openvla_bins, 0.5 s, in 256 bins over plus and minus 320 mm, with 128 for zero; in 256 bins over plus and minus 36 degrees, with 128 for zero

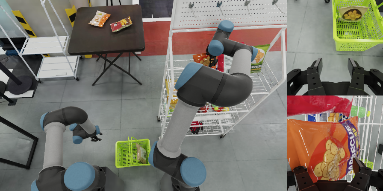R 432 -226 1148, 0 48 88, 8 88 -48, 70. L -414 394 1640, 66 45 60, 3 78 -62, 48. Camera 1907, -2 -53 -85

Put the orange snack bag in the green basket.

127 144 118 84 133 129 195 128 128 128 128 128 128 144
